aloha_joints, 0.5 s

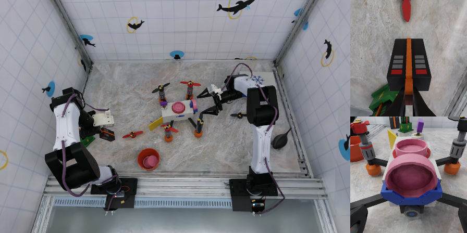R joints 8 133 96 -68 -75 -104, 376 -92 101, -19 94 -27, 98 19 -3, 91. L joints 23 78 65 -77 7 97, 208 371 144, 7 -12 -99, -96 -28 -3, 7. Camera -172 14 950, 49 2 -87, 1 -100 -2
[0.399, 1.360, 1.135, -1.335, 0.129, 1.701, 0.07, 0.132, 2.317, 1.669, -1.180, -1.307, -1.811, 0.99]

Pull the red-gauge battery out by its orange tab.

[0.301, 1.289, 0.990, -1.267, -0.256, 1.601, 0.00, 0.132, 2.320, 1.669, -1.160, -1.307, -1.811, 0.99]
